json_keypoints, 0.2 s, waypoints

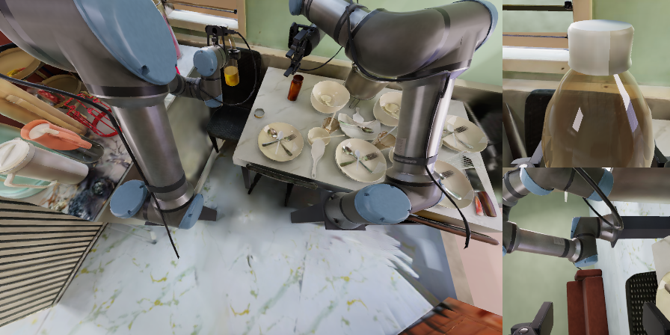R 532 -124 274, -77 62 -18, 14 -12 -98, 79. L 719 135 228, 92 -15 -36, -16 -99 0, 76. Camera -70 3 648, 38 2 -92, 2 -100 -1
{"right": {"points": [623.4, -198.2, 296.6, 524.5, -118.5, 323.0, 538.6, -130.0, 225.9]}, "left": {"points": [608.5, 152.8, 271.6, 711.5, 88.0, 228.3, 726.4, 182.8, 228.2]}}

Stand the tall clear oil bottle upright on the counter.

{"right": {"points": [623.5, -198.1, 296.3, 524.5, -118.4, 323.1, 538.6, -129.8, 225.6]}, "left": {"points": [604.3, 168.4, 278.1, 709.0, 109.3, 236.2, 721.6, 193.6, 235.5]}}
